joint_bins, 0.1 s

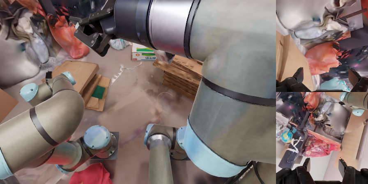R joints 83 -136 72 -83 -34 -49, 86 126 1027, 57 76 -31, -81 47 -35, 60. L joints 126 -94 132 -21 106 -66, 362 561 383, 90 32 -28, 36 -20 91, 88. Camera -181 31 1202, 49 -1 -87, 1 -100 1

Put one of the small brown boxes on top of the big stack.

127 128 127 130 129 127 176 144 151 109 153 151 150 255
